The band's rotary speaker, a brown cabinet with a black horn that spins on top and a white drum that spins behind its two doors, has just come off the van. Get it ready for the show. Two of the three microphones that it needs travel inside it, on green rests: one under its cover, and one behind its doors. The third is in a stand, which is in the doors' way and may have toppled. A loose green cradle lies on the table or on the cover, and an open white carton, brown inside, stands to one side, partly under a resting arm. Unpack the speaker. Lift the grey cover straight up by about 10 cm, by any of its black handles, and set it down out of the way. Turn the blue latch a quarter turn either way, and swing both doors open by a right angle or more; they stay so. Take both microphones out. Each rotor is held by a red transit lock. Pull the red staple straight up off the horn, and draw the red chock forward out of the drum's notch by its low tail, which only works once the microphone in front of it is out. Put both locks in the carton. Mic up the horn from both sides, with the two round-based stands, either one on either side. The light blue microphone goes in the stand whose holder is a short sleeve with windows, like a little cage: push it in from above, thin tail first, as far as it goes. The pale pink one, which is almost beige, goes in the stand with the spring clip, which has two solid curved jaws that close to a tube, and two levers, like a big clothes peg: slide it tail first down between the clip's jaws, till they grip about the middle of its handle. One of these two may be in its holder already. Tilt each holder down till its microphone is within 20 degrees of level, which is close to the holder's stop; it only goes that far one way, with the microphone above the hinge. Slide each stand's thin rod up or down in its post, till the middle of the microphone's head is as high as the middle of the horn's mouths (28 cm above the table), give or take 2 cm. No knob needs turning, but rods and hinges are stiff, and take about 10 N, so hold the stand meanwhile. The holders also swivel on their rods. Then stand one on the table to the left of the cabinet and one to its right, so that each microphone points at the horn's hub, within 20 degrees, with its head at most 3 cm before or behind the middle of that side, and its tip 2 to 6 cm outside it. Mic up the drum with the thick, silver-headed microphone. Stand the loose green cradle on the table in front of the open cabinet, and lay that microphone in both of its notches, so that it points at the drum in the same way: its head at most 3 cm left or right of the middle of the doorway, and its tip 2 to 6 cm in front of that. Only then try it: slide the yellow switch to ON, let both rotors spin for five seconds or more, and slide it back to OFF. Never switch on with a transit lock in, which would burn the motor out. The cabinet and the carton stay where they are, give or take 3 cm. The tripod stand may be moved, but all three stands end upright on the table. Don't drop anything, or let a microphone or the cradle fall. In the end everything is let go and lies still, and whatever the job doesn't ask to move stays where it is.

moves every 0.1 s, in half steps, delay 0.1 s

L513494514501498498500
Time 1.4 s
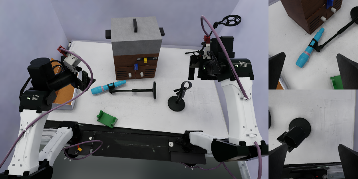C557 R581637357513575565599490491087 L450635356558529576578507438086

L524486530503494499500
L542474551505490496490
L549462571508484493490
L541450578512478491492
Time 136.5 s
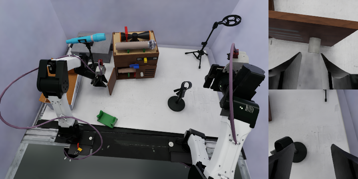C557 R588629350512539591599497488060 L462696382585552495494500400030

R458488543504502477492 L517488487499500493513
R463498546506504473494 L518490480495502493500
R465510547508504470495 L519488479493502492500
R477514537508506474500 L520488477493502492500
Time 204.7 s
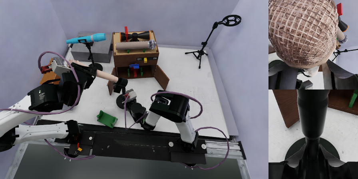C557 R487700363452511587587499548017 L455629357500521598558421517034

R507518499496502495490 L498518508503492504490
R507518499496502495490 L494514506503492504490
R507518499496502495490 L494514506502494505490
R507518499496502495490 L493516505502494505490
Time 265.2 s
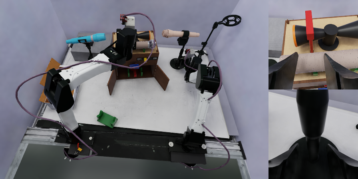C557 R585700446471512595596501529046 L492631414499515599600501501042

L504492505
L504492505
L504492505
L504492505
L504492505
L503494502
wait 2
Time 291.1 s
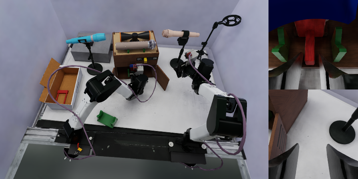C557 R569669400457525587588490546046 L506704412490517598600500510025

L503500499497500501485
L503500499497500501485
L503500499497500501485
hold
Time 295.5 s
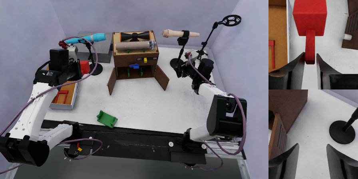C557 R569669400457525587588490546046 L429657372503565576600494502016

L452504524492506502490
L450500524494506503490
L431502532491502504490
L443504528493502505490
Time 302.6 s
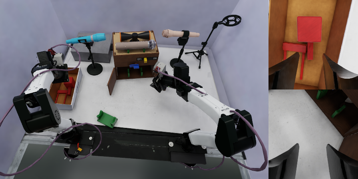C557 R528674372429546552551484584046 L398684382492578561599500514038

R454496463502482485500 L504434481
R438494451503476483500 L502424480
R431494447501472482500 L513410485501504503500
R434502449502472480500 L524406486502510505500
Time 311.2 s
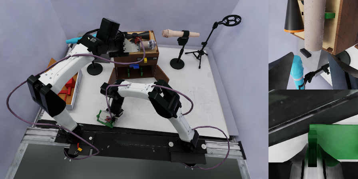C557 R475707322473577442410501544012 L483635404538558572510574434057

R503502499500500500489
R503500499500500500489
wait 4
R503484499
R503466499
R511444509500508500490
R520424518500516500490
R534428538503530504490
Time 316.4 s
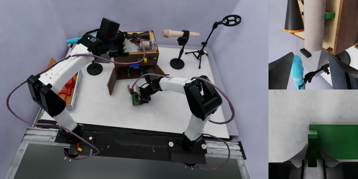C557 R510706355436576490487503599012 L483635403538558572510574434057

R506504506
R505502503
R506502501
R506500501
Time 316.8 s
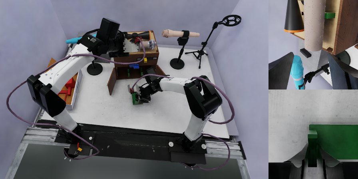C557 R510707356436576492489501599012 L483635403538558572510574434057

R504500500
R504500500
R504500500
R504500500
R505500498
R505500498
R505500498
R504500497
R504500497
R504500497
R504500497
R504500497
R504500497
R504500497499502497514 L506510510499500502500
R504500497499502497505 L511520522496500503500
R504500497499500497520 L517532535494498506500
R501496498500498500511 L524546548492498507500
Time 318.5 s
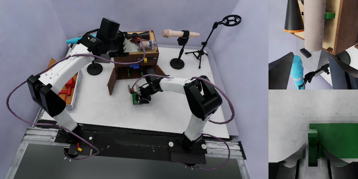C557 R510708356436577493490501600021 L483635404538559571510574434057

R501496498500498500527 L524546555492498507500
R499496497500498500517 L521540553494498506500
R499496497500498500512 L516522546
R499496497 L514514540499498502500
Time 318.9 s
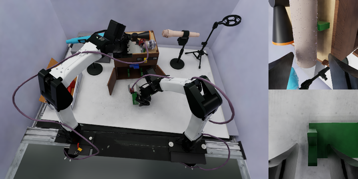C557 R510708356437577493490501600047 L486643408536564568507571430057

R499478497 L512510539
R499460497 L512514539499498502500
R501430498 L506512533
R498400503 L503506527
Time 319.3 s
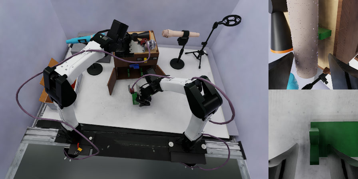C557 R511707356437577493491502600047 L488645412535565568506570429057

R510374524507506508500 L499502522
R527366534508514511500 L498498520
R558376544507524513500 L496498519500498500460
R573386550505530516500 L496500519500498500460
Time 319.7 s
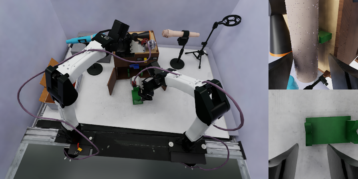C557 R514692359435576499496499600047 L489646413535565568506571429052

R580392554505534519500 L498504515498498499460
R577390555506534522500 L500514509495500502460
R570386555509532526500 L500510512497500501460
R566380558510530526500 L500510512497500501460
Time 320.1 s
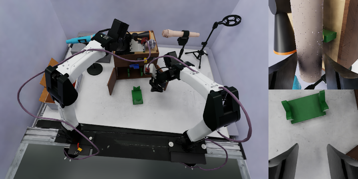C557 R528681368434574514516496599047 L488645414534564569507572430041

R566380558512530527500 L500510512
R566380558512530527500 L500510512
R564384554512528527500 L500510512
R558386551512528527500 L500510512
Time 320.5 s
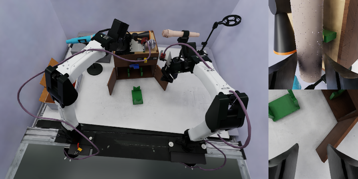C557 R542668379433567533538493592047 L488645414534564569507572430041

R544400541512520523500 L501508510
R530414533509514521500 L500508509
R508438518507504516500 L500508509
R492456509505498512500 L500508509
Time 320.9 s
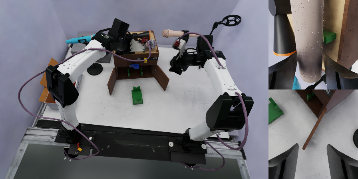C557 R555655388435559549555492583047 L489645414534564568506571430041

R483472502504494509500 L500508509
R483476502502494508500 L500508509
R483476502503492506500 L500508509
R483476502505492507500 L500508509
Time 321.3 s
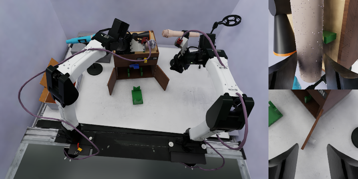C557 R555653388435558550557493582047 L489645414534565568506571430041

R483476502505492507500 L498508508
R484476505505492507500 L498508508
R484476505506492506500 L498508508
R484476505506492506500 L498508508
R484476505506492506500 L498508508
R484476505506492506500 L498508508
R484476505506492506500 L498508508
R484476505506492506500 L498508508
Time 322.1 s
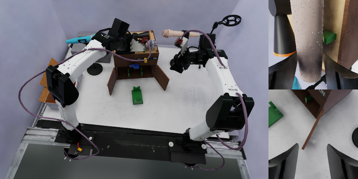C557 R555653388435557550557494582047 L489645414534565568506571430041

R486478504506492506500 L498508508
R489484503504494505500 L498508508
R490494501 L498508508
R495500502 L498508508
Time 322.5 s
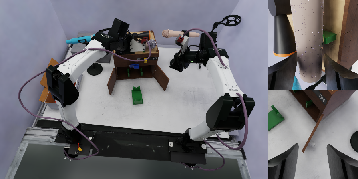C557 R554650388432555550555493583047 L489645414534565568506571430041

R495500502 L498508508
R496500503 L498508508
R496502503 L498508508
R496502503 L498508508
R496502503 L498508508
R496502503 L498508508
R496502503 L498508508
R496502503 L496494507
L496478507
L497464505
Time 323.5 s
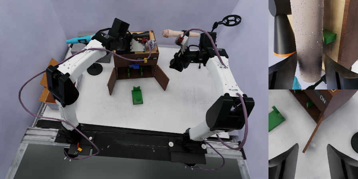C557 R554650388432554549555493583047 L489645414534565568506571429041

L494450503
L493438484
L492426466
L496422438501498498490
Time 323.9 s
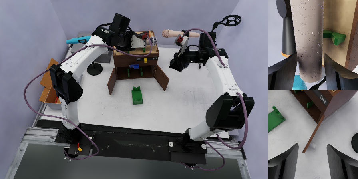C557 R553651389432554549555494584047 L489641416534566567506570429041

L500426419
L498454398492496493490
L498470382486494488490
L486472378485490482490
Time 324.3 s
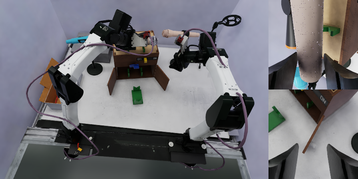C557 R553650389432554549555493584047 L490636411533567566505569427041

L481484379484488480490
L482500384482486479490
L486516386481486478490
L490510412485488482490
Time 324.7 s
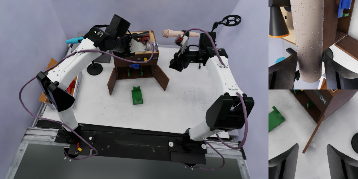C557 R553650389432554549555493584047 L489637394535571560512560421041

L494508414484488480490
L495508412485488478490
L494518396482488476490
L497506411488492477490
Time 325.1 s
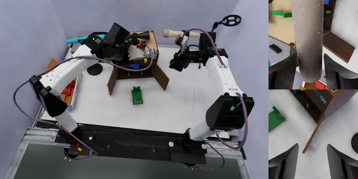C557 R553650389432554549555493584047 L487643383535576555519552417041

L503504417487490474490
L505512418484486475490
L506528407482482476490
L507520422484486480490
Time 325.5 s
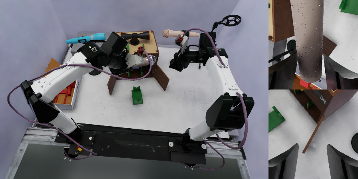C557 R553650389432554549555493584047 L487647372538578550527543414041

L509520427486480480490
L510522430486474480490
L508534420483472481490
L509544418479466484490
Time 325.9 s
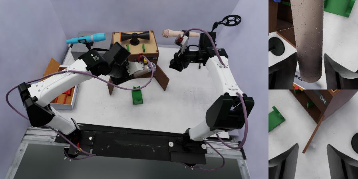C557 R553650389432554549555493584047 L489653361538581545534532412041

L508544424481460485490
L507534439486462485490
L507534447486462488490
L507534451488460489490
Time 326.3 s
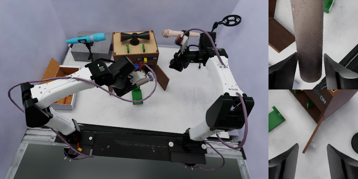C557 R553650389432554549555493584047 L491661351535585540545522413041

L513540452487456490490
L518554448483452493490
L521562454482446495490
L522564462482442495490
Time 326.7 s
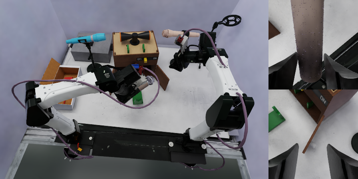C557 R553650389432554549555493584047 L494668343530588537561512422041

L521556475487438495490
L522548485490436494490
L524540498494436494490
L527530506497436494490
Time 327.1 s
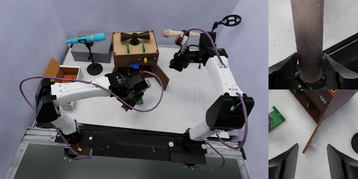C557 R553650389432554549555493584047 L498679339520592534580505440041

L533514519500438491490
L537500528506438490490
L535492536508438491490
L524494539507438495490
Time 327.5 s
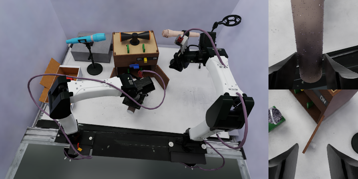C557 R553650389432554549555493584047 L505684341513593535593500463041

L507492529507452499490
L495492529508456502490
L489490528507460504490
L490488529509462505490
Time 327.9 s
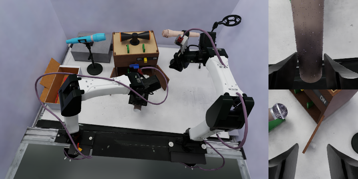C557 R553650389432554549555493584047 L510686344509593537599497484041

L490488526508466507490
L484490521508470507490
L482488520508472507490
L480488519508474507490
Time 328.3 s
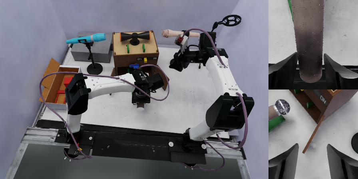C557 R553650389432554549555493584047 L513687347505593537600496497041

L484488521507474508490
L480488519508478509490
L476486514508484509490
L470486508508490509490
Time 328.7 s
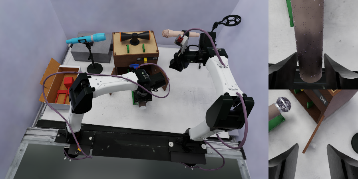C557 R553650389432554549555493584047 L515688350502593537600495507041

L469482506508492509490
L471482507508494509490
L471482507508494509490
L471482507508494509490
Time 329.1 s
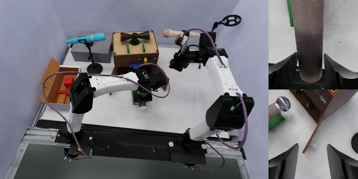C557 R553650389432554549555493584047 L515688350502593537600495508041

L471482507508494509490
L471482507508494509490
L471482507508494509490
L471482507508494509490
L474482506508496509490
L478482506508498507490
L481482505508498507490
